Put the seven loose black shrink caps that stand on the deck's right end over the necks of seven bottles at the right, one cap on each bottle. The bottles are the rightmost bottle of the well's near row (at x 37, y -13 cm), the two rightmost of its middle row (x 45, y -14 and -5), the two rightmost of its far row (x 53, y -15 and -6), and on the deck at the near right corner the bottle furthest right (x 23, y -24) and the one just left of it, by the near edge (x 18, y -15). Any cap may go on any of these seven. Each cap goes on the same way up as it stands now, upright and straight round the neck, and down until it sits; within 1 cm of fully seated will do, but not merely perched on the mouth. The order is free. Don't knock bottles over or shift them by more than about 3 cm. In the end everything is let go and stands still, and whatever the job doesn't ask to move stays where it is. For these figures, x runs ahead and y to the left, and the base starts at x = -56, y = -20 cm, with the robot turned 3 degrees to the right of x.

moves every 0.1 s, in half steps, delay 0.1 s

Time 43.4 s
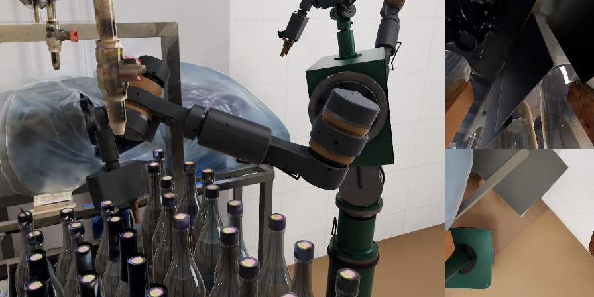C518 R558542660464593510532502595072e660487658 L439633488521597486560499580051e464532441 E534540

L502506499500500500495
L500502500500500500489
L500500500500500500489
L500502500500500500489
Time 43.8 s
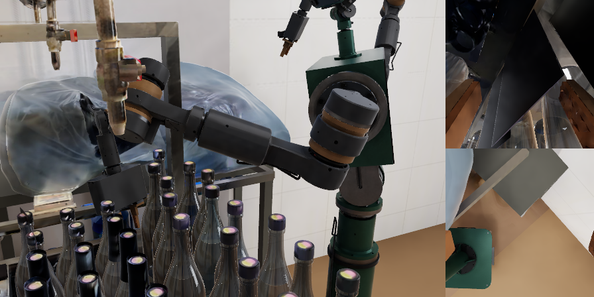C518 R558542660464593510532502595072e660487658 L440635488521597485560499580040e464533441 E534540

L500500500500500500489
L500500500500500500489
L500500500500500500495
L495492503500500500495
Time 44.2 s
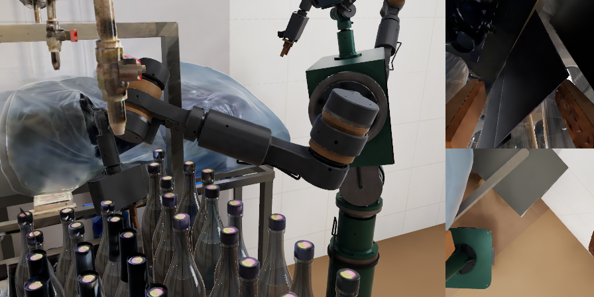C518 R558542660464593510532502595072e660487658 L440635488521597485560499580037e464533441 E534540

L491484502500500500495
L484474500500502500505
L474464498
L463450493500504502500
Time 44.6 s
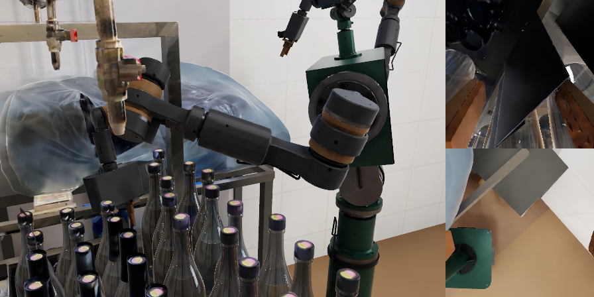C518 R558542660464593510532502595072e660487658 L436630487521596484560500580037e464532441 E534540

L457438483500508502500
L468434478502512500500
L482434473502514500500
L501420463500518500500
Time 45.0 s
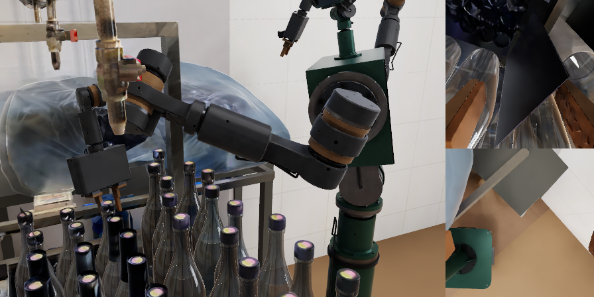C518 R558542660464593510532502595072e660487658 L430618483520597483566500575037e465528440 E534540

L515408454500522500500
L524400452501524502500
L530396452501526502500
L527396455502524500500
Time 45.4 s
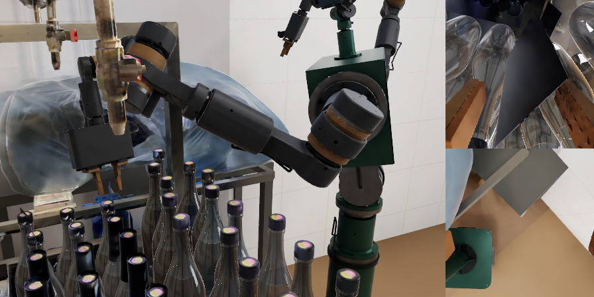C518 R558542660464593510532502595072e661487658 L434598473517596479578500562037e468516429 E534540

L525400459500522500500
L518424461500518502500
L511446464501516502500
L510468457502514500500
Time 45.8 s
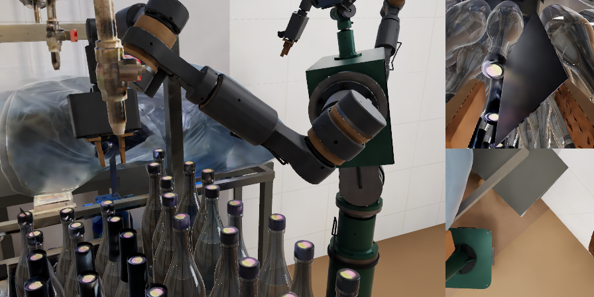C518 R558542660464593510532502595072e661487658 L439579464512597477587500548037e474506418 E534540

L509484455500510500500
L508496459500508500500
L507506465502506500500e502514457
L503504480e498512475
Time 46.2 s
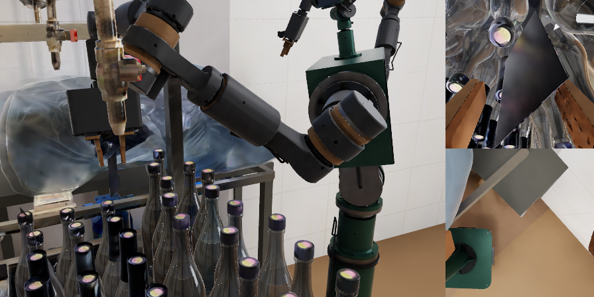C518 R558542660464593510532502595072e661487658 L441577455511597476591500541037e476505409 E534540

L501500496
hold
hold
L494504499
L490506498
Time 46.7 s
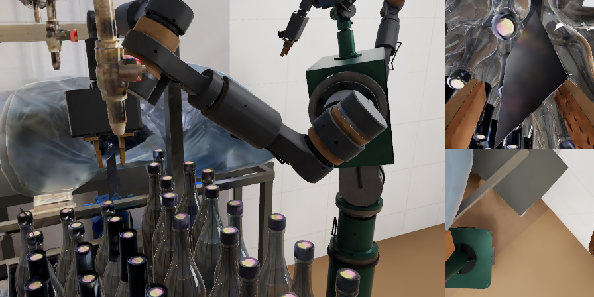C518 R558542660464593510532502595072e660487658 L441577453510597477591500541037e476507406 E534540

L490508498
L490510500499500498500
L490510500
L492510500
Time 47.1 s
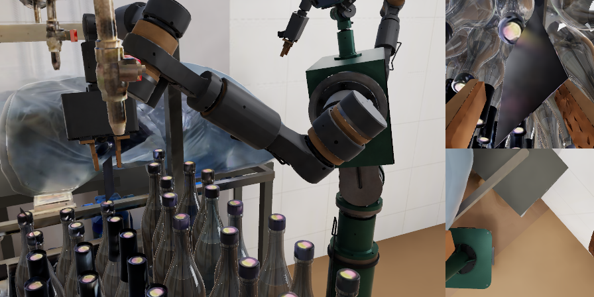C518 R558542660464593510532502595072e660487658 L439579453511597477591500541037e475507407 E534540

L494512499
L496514499
L498510500
L500508500
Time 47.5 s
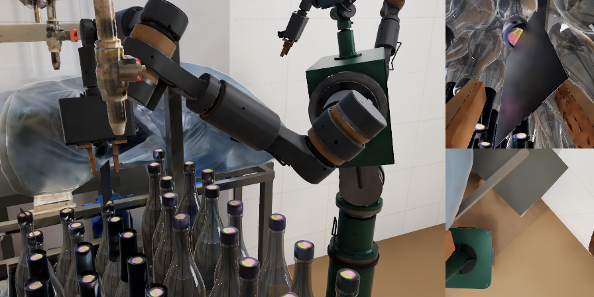C518 R558542660464593510532502595072e660487658 L438581453511597477591500541037e475509407 E534540

L500508500
L500506500
L500506500
L500506500
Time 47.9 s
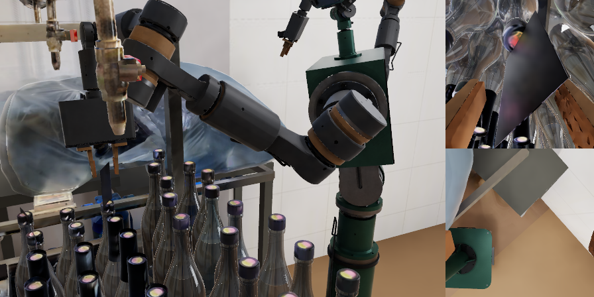C518 R558542660464593510532502595072e660487658 L438582453511597477591500540037e474509408 E534540

L502508499
L500512498
L500516500
L500518500
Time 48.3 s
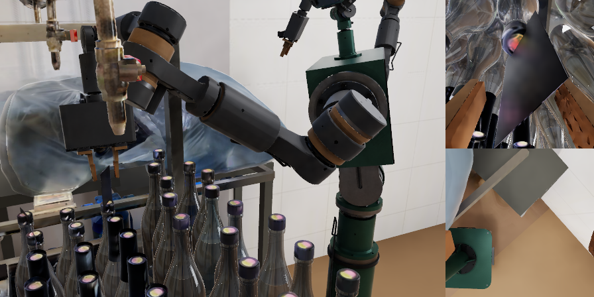C518 R558542660464593510532502595072e660487658 L438584453511597477591500540037e474510407 E534540

L500518500
L500518500
L500518500
L500518498
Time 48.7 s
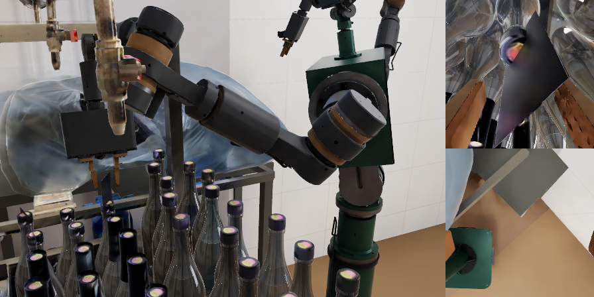C518 R558542660464593510532502595072e660487658 L438588453511597477591500540037e473512407 E534540

L500518500
L500518500
L500512498
L502512500
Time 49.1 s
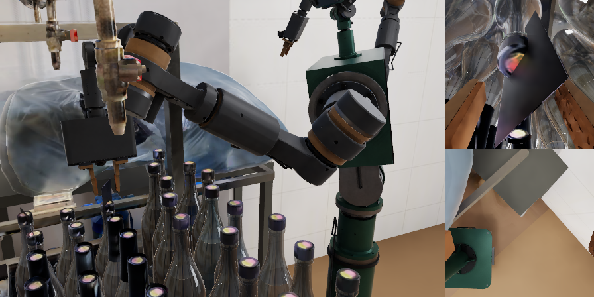C518 R558542660464593510532502595072e660487658 L438592453511597477591500540037e472513407 E534540

L500516500
L500518498
L500520500
L500520500
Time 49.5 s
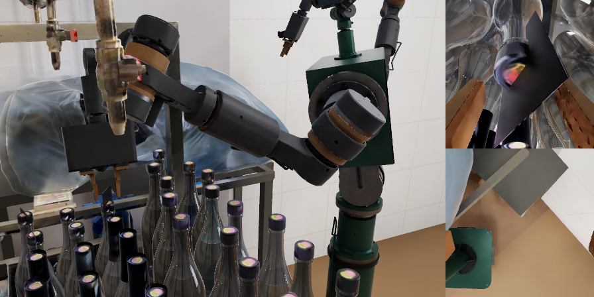C518 R558542660464593510532502595072e660487658 L438595453511597477591500541037e472515406 E534540

L502518500
L500518500
L500518498
L500512498500500500514
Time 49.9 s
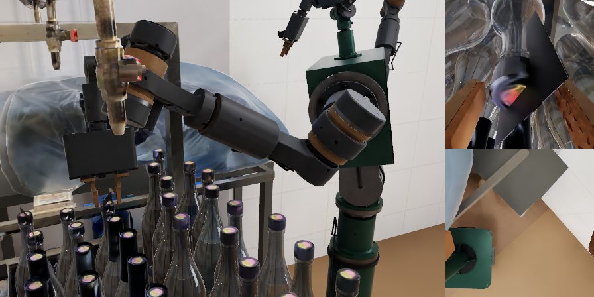C518 R558542660464593510532502595072e660487658 L438599453511597477591500541037e471516407 E534540

L500506500500500500514
L500502500500500500507
hold
hold
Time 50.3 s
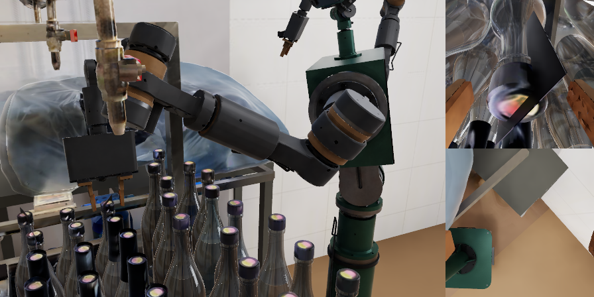C518 R558542660464593510532502595072e660487658 L438601453511597477591500540051e470517406 E534540

hold
L492502515506496501500
L484502531513494505500
L478506548518482511500
L475510560521468514500
L478516573523458516500
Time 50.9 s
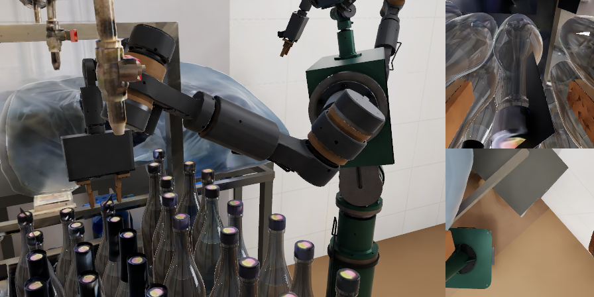C518 R558542660464593510532502595072e660487658 L433602463505599490585501553051e470518407 E534540

L479520583522450518500
L491520580517450514500
L502522575511452513500
L507526570507454514500
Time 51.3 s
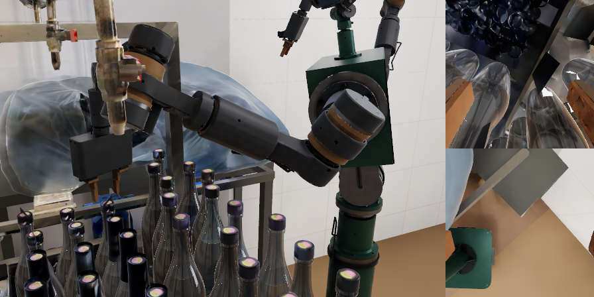C518 R558542660464593510532502595072e660487658 L430606479495600505560499580051e470517410 E534540

L510526566505456512500
L507530562505456512500
L504534559503454513500
L501534546501462513500
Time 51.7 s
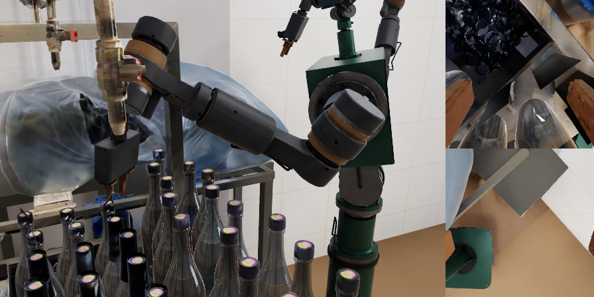C518 R558542660464593510532502595072e660487658 L431613493484599506526499596051e469515422 E534540

L500532535501470515500
L499524522499480512500
L499516512500490508500
L501508506501494504500
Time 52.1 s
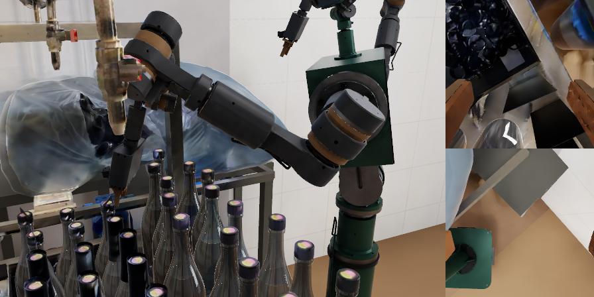C518 R558542660464593510532502595072e660487658 L431619500473596502505499600051e470513434 E534540

hold
hold
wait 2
L514508503
L526518504
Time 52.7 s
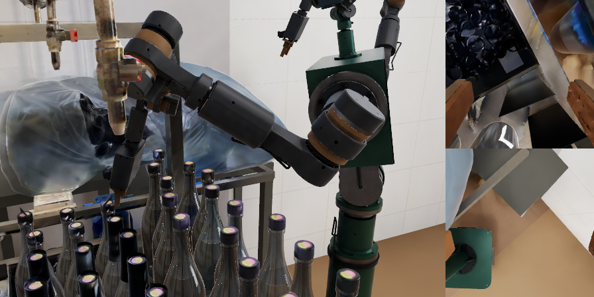C518 R558542660464593510532502595072e660487658 L432620501473596502504499600051e470513435 E534540

L524530504
L519540505
L514550501
L508556500
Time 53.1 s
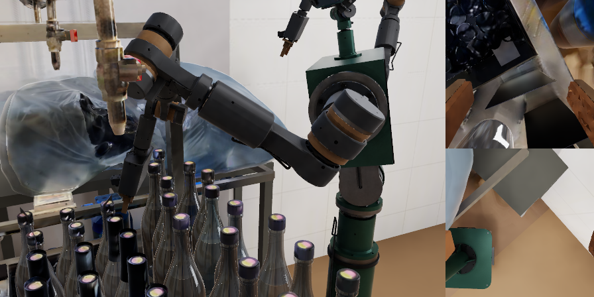C518 R558542660464593510532502595072e660487658 L436626502472596502504499600051e470514438 E534540

L506546499
L504532499
L502518499500500498495
L500508498500500498495
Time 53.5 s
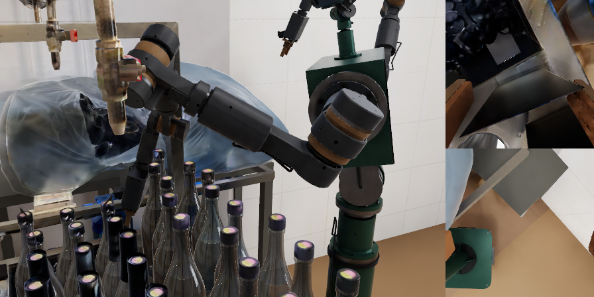C518 R558542660464593510532502595072e660487658 L437634502472596502504499600050e468518440 E534540

L500502500500500500489
L500500500498500500489
L500500500500500500489
L500500500500500500489
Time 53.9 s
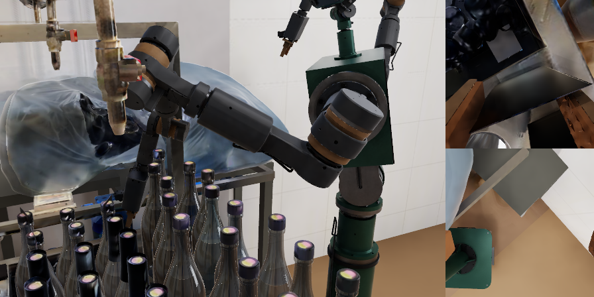C518 R558542660464593510532502595072e660487658 L437635502473596502505499600039e468519440 E534540

L500500500500500500489
L500500502500500500495
L500500500500498500495
L502500500500500500495
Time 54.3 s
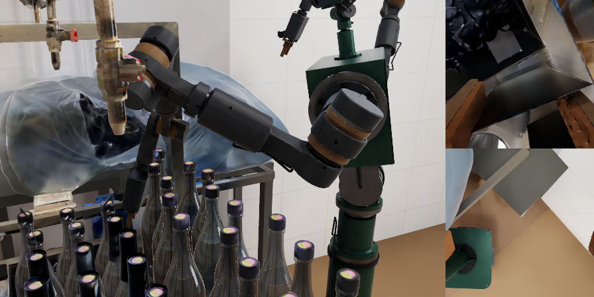C518 R558542660464593510532502595072e660487658 L437635502473596502504499600037e468519440 E534540

L500500500500500500505
hold
L497492497500496500500
L493484494500494500500
L493466494500494500500
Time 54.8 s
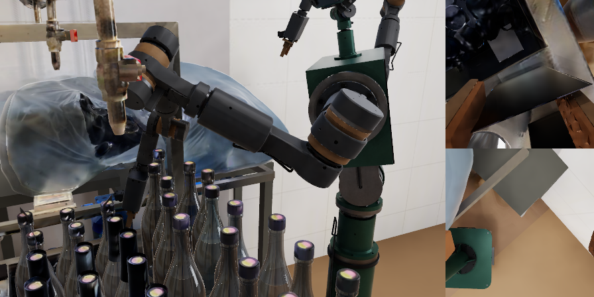C518 R558542660464593510532502595072e660487658 L437635501474597501502500600037e468518439 E534540

L495450495
L498426500
L501408502500502500500
L506394510502510500500
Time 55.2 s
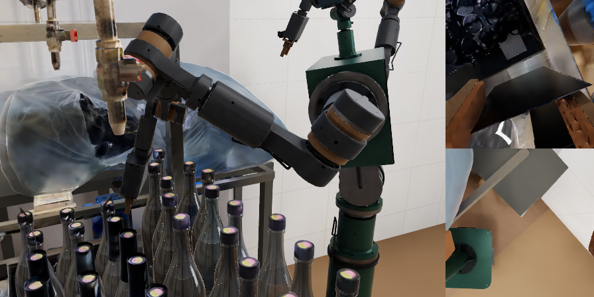C518 R558542660464593510532502595072e660487658 L437623500474597500501501600037e470512436 E534540

L508388510501514502500
L507384512501518502500
L511382515502524500500
L510384517502530500500
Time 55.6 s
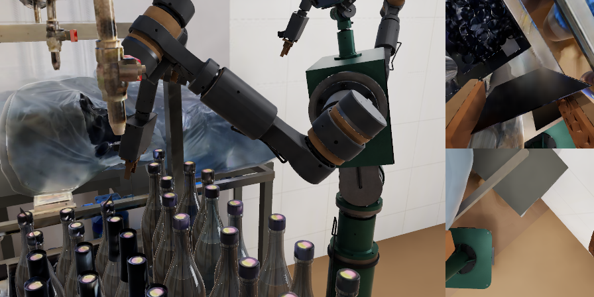C518 R558542660464593510532502595072e660487658 L439598502474597503514501599037e476503430 E534540

L510386519502534500500
L508402518502540500500
L504414517502544500500
L502438515502544500500
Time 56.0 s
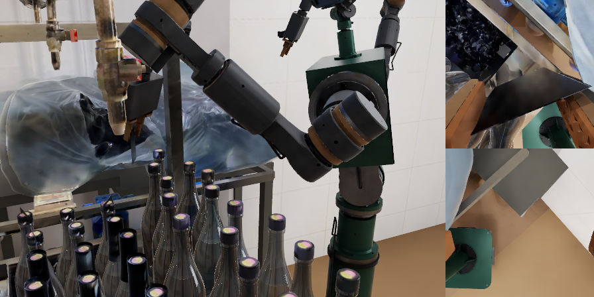C518 R558542660464593510532502595072e660487658 L441573506477597512547500588037e479498424 E534540

L499458514502544500500
L493478511500550500500
L491494510500556500500
L488514505500556500500
